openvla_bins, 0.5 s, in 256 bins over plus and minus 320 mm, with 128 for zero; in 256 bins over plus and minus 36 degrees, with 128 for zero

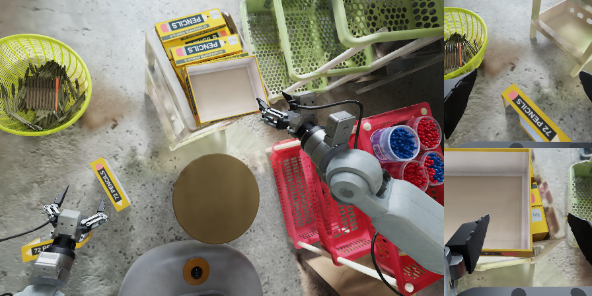R 128 -133 699, -40 -63 67, 92 -26 31, 73. L -383 120 756, 0 -72 70, 93 25 26, 92. Camera 1253, 28 -11 -95

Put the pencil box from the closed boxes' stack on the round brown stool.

124 122 135 128 128 128 147 128 128 128 128 128 128 255
